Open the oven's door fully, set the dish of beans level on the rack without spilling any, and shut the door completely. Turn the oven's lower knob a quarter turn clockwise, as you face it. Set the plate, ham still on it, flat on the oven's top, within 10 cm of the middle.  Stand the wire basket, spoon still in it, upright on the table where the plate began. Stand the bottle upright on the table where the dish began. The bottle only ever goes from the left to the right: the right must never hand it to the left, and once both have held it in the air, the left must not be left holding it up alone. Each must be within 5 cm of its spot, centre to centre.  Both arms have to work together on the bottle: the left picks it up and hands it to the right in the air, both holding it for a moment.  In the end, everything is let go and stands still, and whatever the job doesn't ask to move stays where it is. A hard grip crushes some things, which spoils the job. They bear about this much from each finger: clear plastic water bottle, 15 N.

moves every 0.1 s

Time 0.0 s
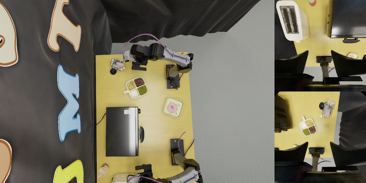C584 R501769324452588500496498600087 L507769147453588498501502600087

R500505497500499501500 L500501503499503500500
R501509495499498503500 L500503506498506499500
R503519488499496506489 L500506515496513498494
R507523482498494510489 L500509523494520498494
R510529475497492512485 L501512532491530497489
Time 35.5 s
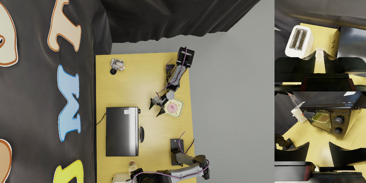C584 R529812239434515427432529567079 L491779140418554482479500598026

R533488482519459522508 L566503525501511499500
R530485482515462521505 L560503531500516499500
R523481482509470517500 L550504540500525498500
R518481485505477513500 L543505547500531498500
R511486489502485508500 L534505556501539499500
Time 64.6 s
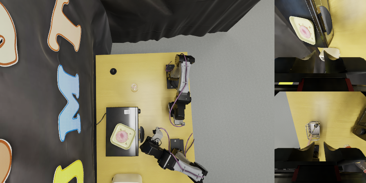C584 R565801248501594466401498490036 L506774186457589517581546463029

hold
hold
hold
hold
hold
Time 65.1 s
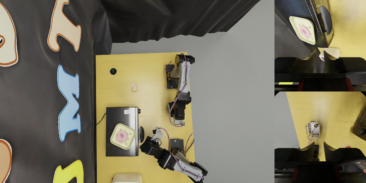C584 R565801248501594466401498490036 L506774186457589517581546463030

done
